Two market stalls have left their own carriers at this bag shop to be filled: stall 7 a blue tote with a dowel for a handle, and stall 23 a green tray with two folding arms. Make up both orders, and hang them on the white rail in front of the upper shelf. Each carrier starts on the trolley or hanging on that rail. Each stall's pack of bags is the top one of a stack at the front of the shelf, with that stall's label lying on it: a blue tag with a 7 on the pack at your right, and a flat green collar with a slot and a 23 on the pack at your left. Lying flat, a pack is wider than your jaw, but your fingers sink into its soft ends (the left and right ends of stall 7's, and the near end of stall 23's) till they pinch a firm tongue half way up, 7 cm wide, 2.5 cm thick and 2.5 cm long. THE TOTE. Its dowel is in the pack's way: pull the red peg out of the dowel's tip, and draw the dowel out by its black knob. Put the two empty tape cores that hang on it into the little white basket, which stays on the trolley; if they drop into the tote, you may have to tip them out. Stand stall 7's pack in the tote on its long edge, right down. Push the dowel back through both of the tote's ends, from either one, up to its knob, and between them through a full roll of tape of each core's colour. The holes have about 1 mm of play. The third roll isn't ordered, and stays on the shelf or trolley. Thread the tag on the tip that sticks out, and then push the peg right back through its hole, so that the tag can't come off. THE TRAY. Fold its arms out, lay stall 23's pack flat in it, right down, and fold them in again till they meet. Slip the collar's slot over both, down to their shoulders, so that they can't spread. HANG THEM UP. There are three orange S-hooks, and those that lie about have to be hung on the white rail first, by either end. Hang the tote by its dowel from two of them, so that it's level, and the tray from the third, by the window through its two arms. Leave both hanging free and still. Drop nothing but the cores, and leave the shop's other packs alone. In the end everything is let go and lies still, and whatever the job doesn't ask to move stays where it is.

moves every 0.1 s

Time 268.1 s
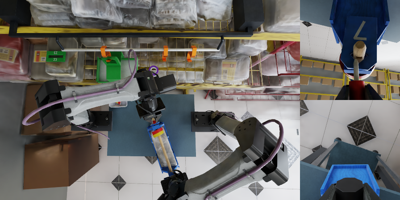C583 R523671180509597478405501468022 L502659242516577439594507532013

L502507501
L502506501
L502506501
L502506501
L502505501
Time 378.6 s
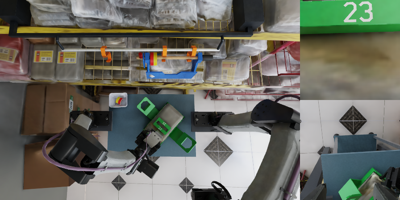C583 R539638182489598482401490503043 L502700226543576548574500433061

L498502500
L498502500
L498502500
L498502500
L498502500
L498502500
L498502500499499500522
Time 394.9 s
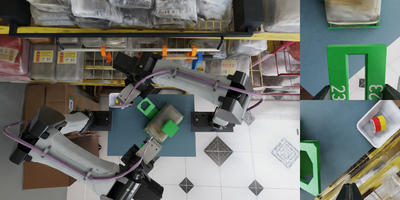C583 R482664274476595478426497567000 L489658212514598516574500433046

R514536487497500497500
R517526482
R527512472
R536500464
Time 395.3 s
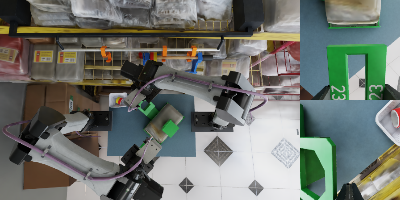C583 R489673269480595476426501567000 L489658212514598516574500433046

R543492456
R545493454
R547499454
R548502456498502497500
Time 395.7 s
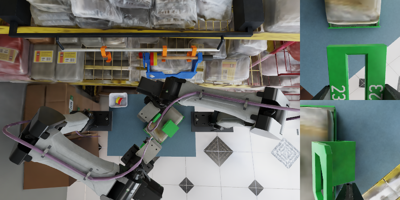C583 R502670256476594476424498565000 L489658212514598516574500433046

R542504463498502497500
R535504471499503497500
R529505478499503496500
R527506482500503496500
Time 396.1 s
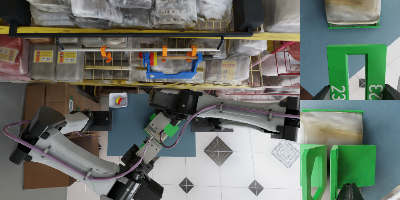C583 R510669247476594475424498565000 L489658212514598516574500433046

R521507488500503496500
R516507493500502496500
R512507496500502495500
R512508497500501495500
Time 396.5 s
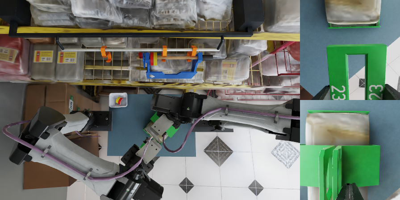C583 R512669245475594475425498566000 L489658212514598516574500433046

R512508497500501495500
R511508497500501495500
R510506497500501496500
R507504498
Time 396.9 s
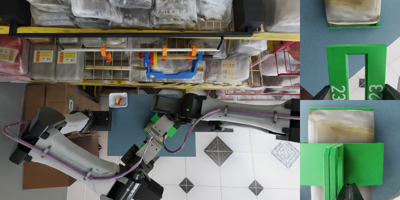C583 R513670244477594476426499567000 L489658212514598516574500433046

R505502499
R504501499
R504501498
R504501498
R504501498
R504501498
R503501498
R503501498
R503501498
R503501498
R503501499
R503501499
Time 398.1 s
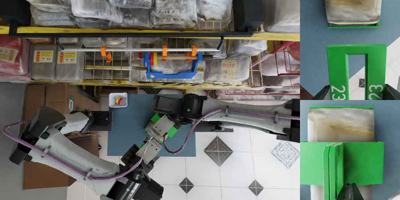C583 R514671245477594476426499567000 L489658212514598516574500433046

R502501499
R502501499
hold
hold
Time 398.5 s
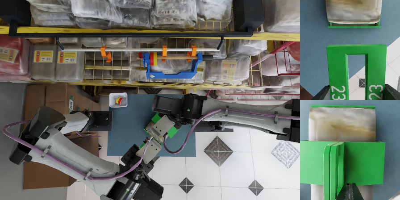C583 R515671244478595476426500567000 L489658212514598516574500433046

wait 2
R492497506
R485494513
R480490516
R475484519501499503500
R474473517502499506500
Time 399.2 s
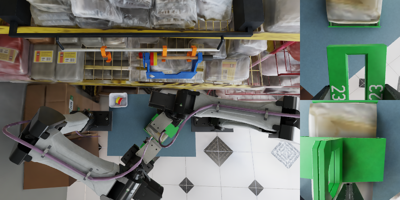C583 R514670247485595473426507567000 L489658212514598516574500433046

R477465515502499506500
R482455512503493509500
R486449511504487511500
R497451507504480512500
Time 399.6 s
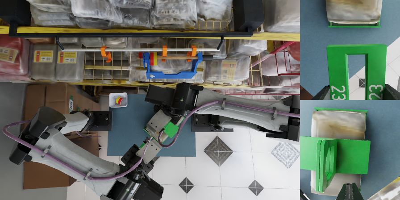C583 R511658248483595472422504562000 L489658212514598516574500433046

R508454503505474513500
R519457492507472509500
R524458483511471506500
R520462474517478500500
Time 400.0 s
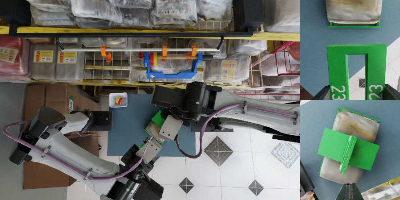C583 R518647243488595471408500539000 L489658212514598516574500433046

R517469471523485496500
R511481467526493496500
R505489466527499498500
R505500459521508502500 L508500509501501501490
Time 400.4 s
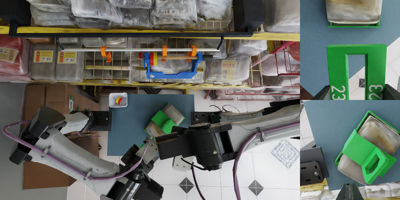C583 R527642226501600490402503518000 L489658212514598516574500433046

R495500475514512506500 L508500509
R488497492507514509500 L507500507
R482496505504513509500 L505500502
R481496505503508509500 L504500499
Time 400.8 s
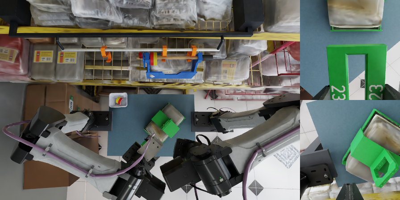C583 R529643221502600498403502525000 L490658214514598516573501432046

R482496504502505508500 L504499499
R482496503501504508500 L503500500
R483496501500502508500
R486496499500501506500 L499502501
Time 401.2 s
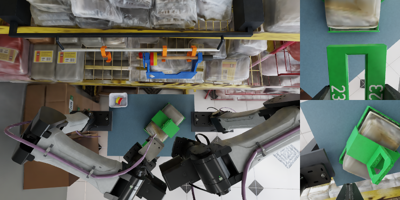C583 R527643222498600500404498528000 L491657214514598516573500432046

R490496498499500505500
R494497498499500503500
R497498499
hold
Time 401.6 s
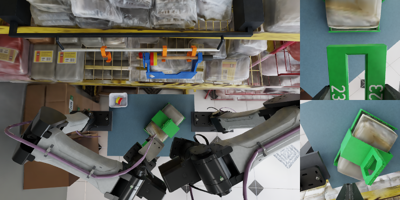C583 R525642222494600499404495529000 L491657214514598516573501432046

hold
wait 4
R507501490499497500500
R513502480498495502500
R528503462495489503500
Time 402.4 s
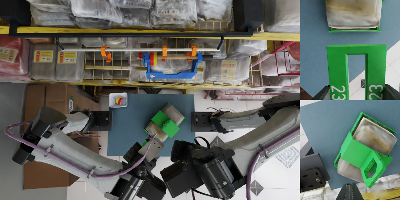C583 R527642218493600499403494524000 L491657214514598516573501432046

R540504450492486505500
R549504450490485504500
R551503454489487503500
R541504466490491501500
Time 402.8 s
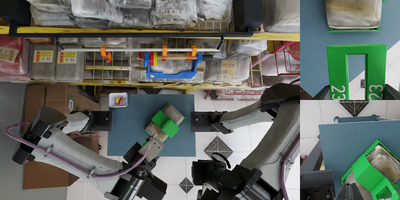C583 R542642202490599490401490503000 L491657214514598516573501432046

R532504475492495500500
R517504486495499499500
R508503493496501499500
R505503497497502499500
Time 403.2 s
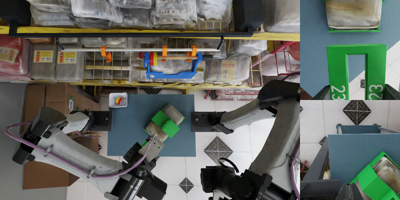C583 R547642198490598485401490500000 L491657214514598516573501432046

R504503498
R505503499
R505503499
R504502499
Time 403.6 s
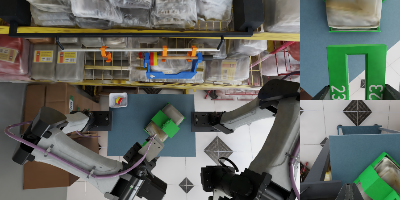C583 R547643198490598484400490502000 L491657214514598516573501432046

R503501499
hold
hold
hold
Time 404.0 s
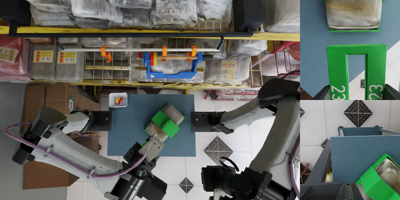C583 R548643198491598483400491502000 L491658214514598517573501432046

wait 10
L508499509
L515498517501501501490
L531496534
L544493545
L550489549499502498490
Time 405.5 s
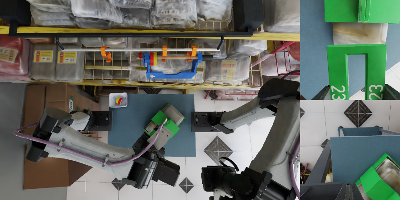C583 R548643198491598483400491502000 L500658226511598519577504436045

L549489547498504497490
L539492533498506497490
L530495522498507497490
L521499510497507497490
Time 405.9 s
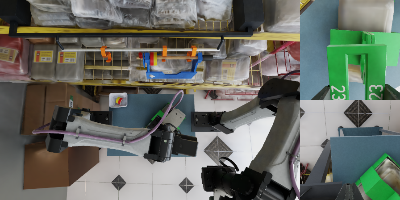C583 R548643198491598483400491502000 L511658239511598519577504436046

L517502503497505496490
L514507498497504496490
L511513498497503496490
L507512498497502498490
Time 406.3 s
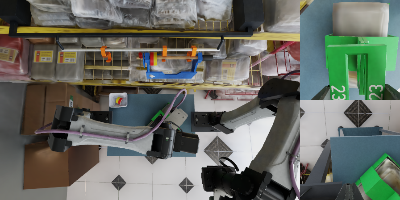C583 R548643198491598483400491502000 L512660240512598518575503434046

L507507498497502498490
L509500498497501497490
L508498498498501497490
L507499498498501497490
